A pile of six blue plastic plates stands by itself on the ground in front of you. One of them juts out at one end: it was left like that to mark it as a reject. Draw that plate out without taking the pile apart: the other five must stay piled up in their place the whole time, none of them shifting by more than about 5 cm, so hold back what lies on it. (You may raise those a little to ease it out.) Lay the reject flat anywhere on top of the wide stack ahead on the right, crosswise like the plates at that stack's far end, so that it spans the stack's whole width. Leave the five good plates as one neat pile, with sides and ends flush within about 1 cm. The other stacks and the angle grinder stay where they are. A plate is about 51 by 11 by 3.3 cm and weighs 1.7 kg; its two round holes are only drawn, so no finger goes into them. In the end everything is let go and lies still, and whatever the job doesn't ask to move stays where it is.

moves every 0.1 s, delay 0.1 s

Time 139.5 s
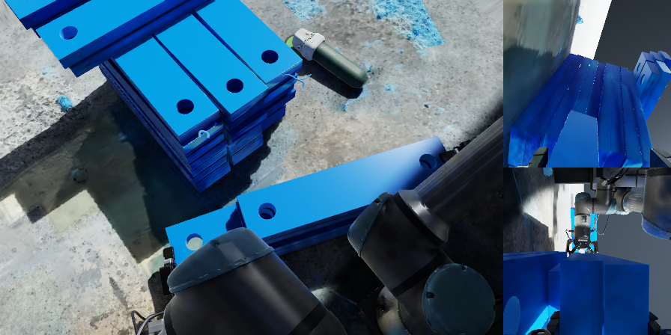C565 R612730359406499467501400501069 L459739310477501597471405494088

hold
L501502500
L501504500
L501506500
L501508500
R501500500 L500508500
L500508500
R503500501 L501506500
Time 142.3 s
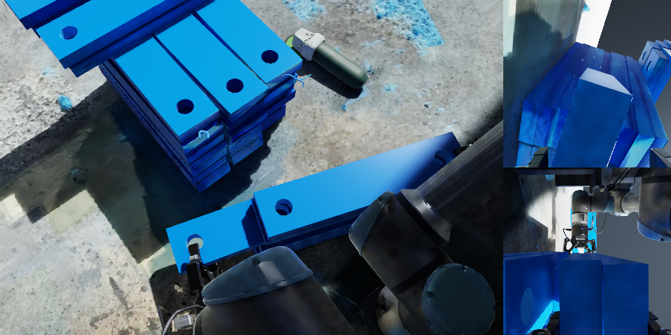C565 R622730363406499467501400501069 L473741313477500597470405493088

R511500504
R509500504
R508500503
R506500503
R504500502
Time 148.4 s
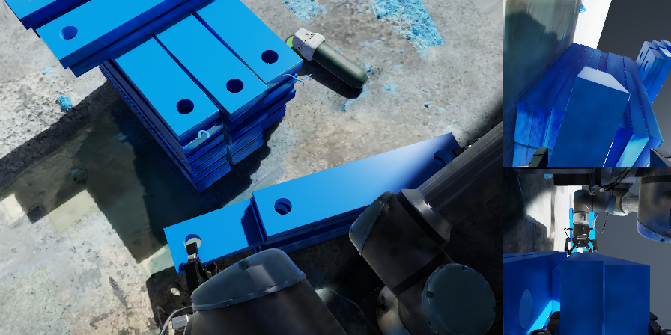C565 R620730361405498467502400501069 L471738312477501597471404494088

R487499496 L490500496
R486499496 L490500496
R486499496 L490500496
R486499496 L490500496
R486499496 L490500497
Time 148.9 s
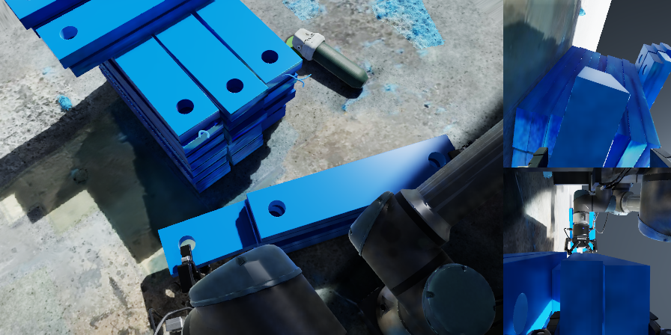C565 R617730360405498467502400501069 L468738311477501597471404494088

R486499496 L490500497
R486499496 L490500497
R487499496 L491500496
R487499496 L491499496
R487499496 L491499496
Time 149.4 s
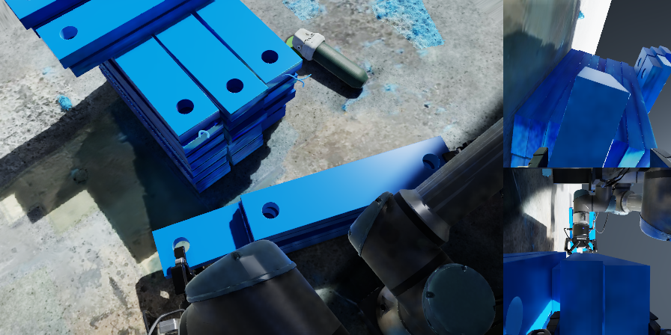C565 R613730359405498467502400501069 L464738310477501597471404494088

R486499496 L490499496
R486499496 L490500497
R487499497 L491500497
R489499497 L493500497
R492499498 L495502498
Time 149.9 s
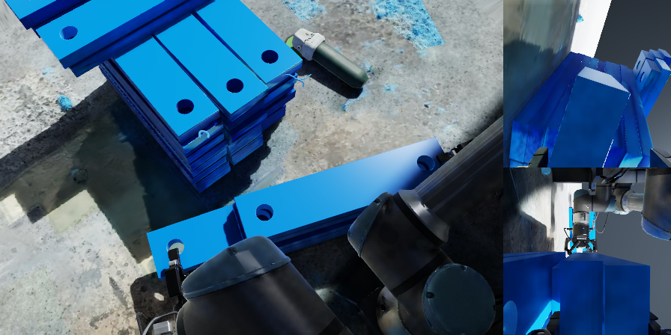C565 R610730358405498467502400501069 L461738309477501597471404494088

R494499499 L497504499
R496499500 L499506500
R497499500 L500508500
L500506500
R500499500 L501505500
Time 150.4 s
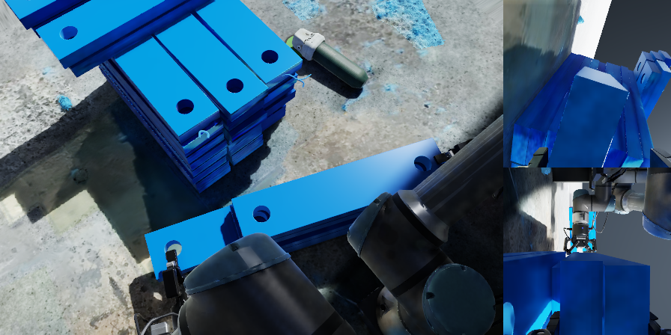C565 R609730358405498467502400501069 L460740309477501597471405494088

R502499501 L501503500
R504499502
R506499502
R508500503
R509500504
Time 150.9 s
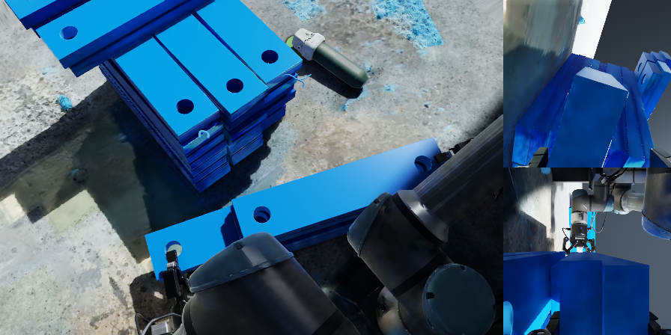C565 R609729358406498467502400501069 L461740309477500597471405494088

R510501504
R511501504
R511501504
R511501504
R511501504
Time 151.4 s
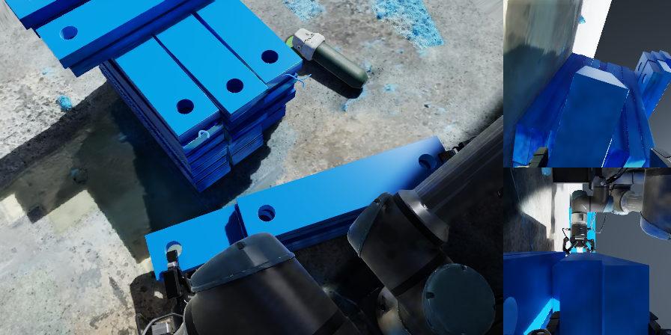C565 R612730359406498467502400501069 L461740309477500597471405494088

R511501504
R511501503
R511501503
R511501503
R511501504
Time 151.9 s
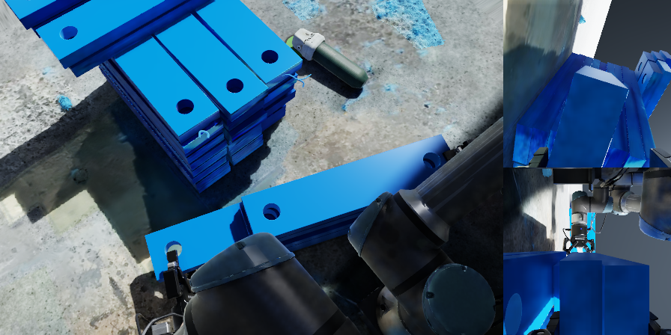C565 R615730360406498467502400501069 L461740309477501597471405494088

R511501504
R511501504
R511501504
R511501504
R511501504
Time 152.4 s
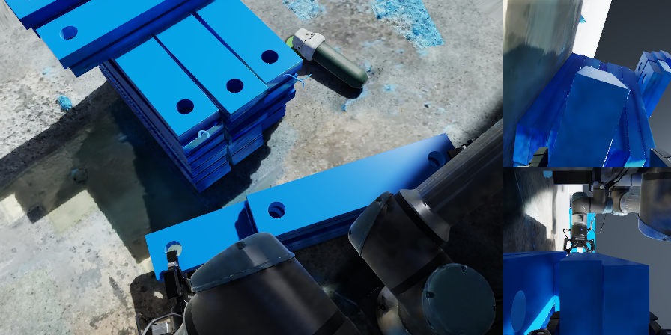C565 R618730361406498467502400501069 L461740309477501597471405494088

R511501504
R511501503
R511501503
R511501503
R510500503
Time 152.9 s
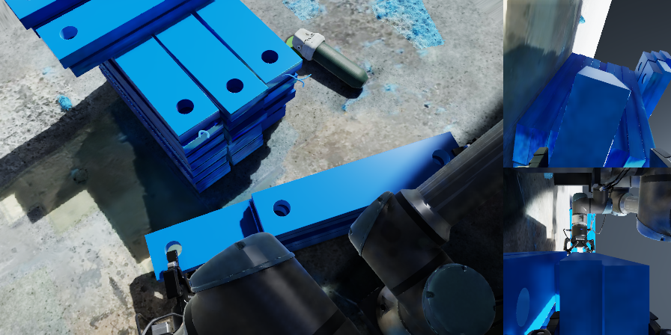C565 R621730362406498467502400501069 L461740309477500597471405494088

R509500503
R507500502
R505501501
R504501501
R503501500
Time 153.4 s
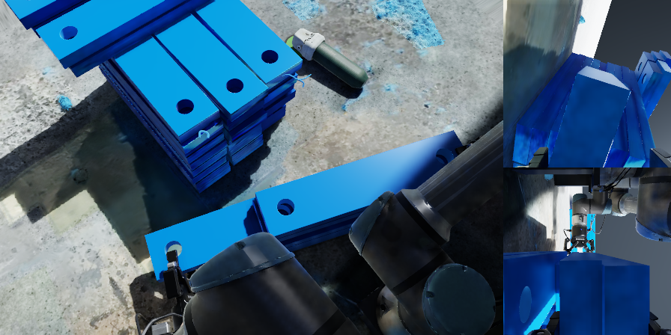C565 R622730363406498467502400501069 L461740309477500597471405494088

R502501500
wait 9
L500497500
R501501500499500501490 L500495500
L500493500
R500501500 L500491500
R498500499 L500492500
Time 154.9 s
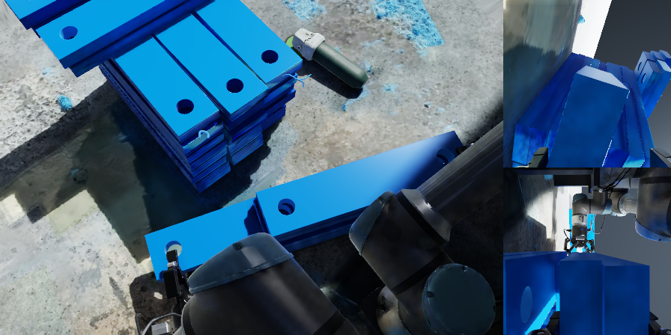C565 R623730363406498467502400501069 L461739309477501597471405494088

R497500499 L500494500
R496500498 L499496500
R496500498 L498498500
R494500498 L497499500
R493500498 L495499499
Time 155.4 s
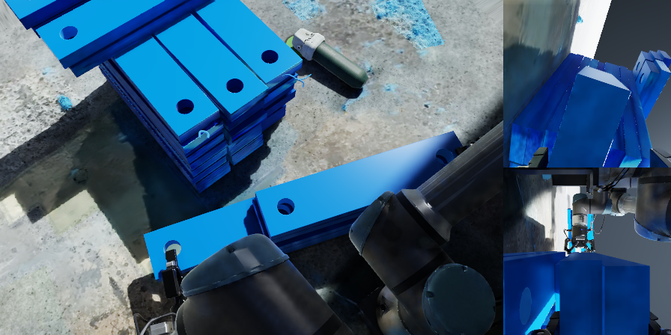C565 R622730362406497467503400502069 L460738309477501597471404494088

R491500497 L493499498
R490500497 L492500497
R489500496 L491500496
R488499496 L490501496
R488499496 L489501496
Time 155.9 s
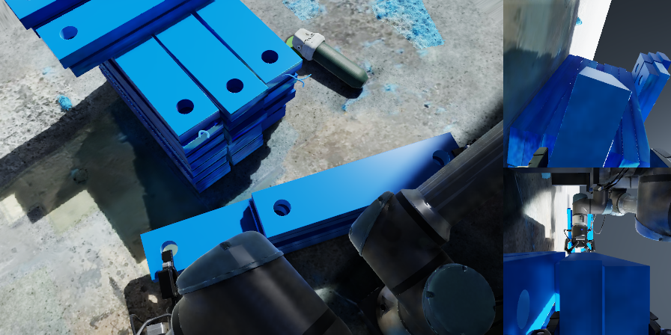C565 R619730362406497467503400502069 L458738308477501597471405494088

R487499496 L489501496
R487499496 L489500496
R487499496 L489500496
R487499496 L489500496
R487499496 L489500496
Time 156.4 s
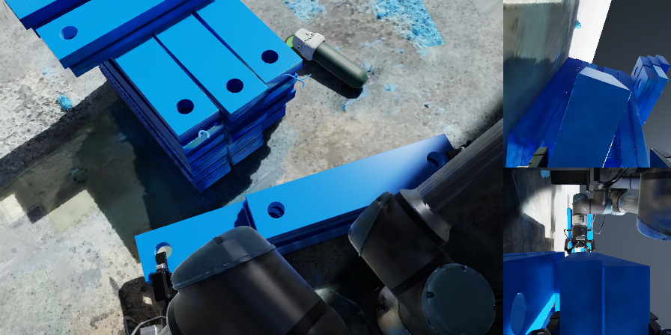C565 R616730360406497467503400502069 L455738307477501597471405494088

R487500496 L489501496
R487500496 L489501496
R488500496 L489501496
R488499495 L489501496
R488499495 L489500496
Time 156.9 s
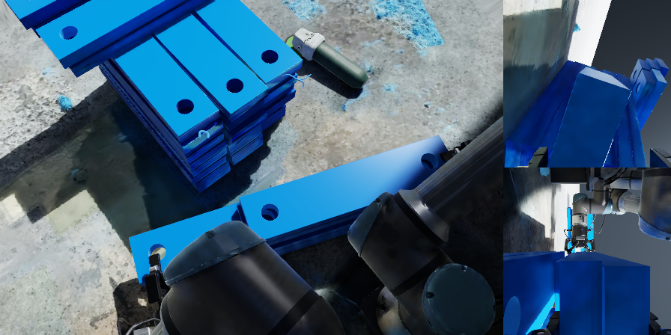C565 R612730359406497467503400502069 L451738306477501597471405494088

R487499495 L489500496
R488499496 L490500496
R490500497 L492500497
R492500498 L494503498
R495500499 L497505498
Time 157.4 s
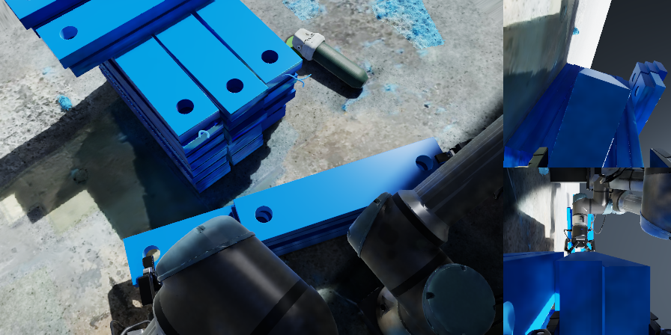C565 R609730358406497467503400502069 L448738305477501597471405494088

R497499499 L498507499
R498499500 L499508499
R500499500 L500506500
L500505500
R503499501 L500503500
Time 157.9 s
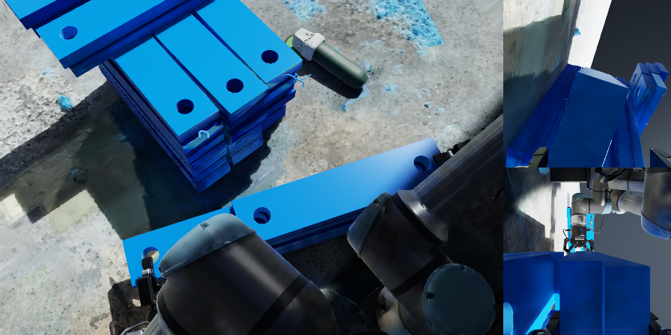C565 R608730358406497467503400502069 L448739304478501597471405494088

R504499502
R507499503
R509499503
R510500504
R511501504
